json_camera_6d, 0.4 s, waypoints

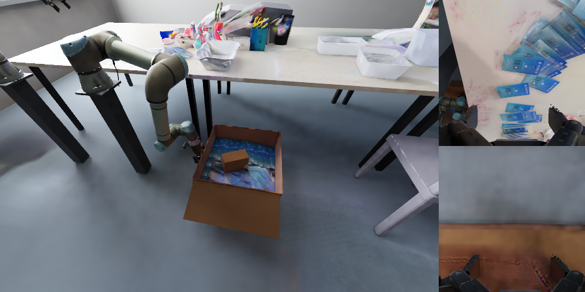R -119 99 1249, 25 71 66, 24 -70 67, 87. L -965 -854 1096, 59 62 52, 14 -71 69, 88. Camera 450, -2 -69 -72
{"right": {"position": [-0.119, 0.099, 1.249], "rotation": [-0.940, 0.011, 0.342, 0.237, -0.701, 0.673], "gripper": 0.087}, "left": {"position": [-0.965, -0.854, 1.096], "rotation": [-0.797, 0.329, 0.506, 0.142, -0.712, 0.687], "gripper": 0.088}}

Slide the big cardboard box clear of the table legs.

{"right": {"position": [-0.103, 0.096, 1.239], "rotation": [-0.935, 0.026, 0.352, 0.235, -0.699, 0.676], "gripper": 0.088}, "left": {"position": [-0.965, -0.854, 1.096], "rotation": [-0.797, 0.330, 0.506, 0.141, -0.713, 0.687], "gripper": 0.087}}
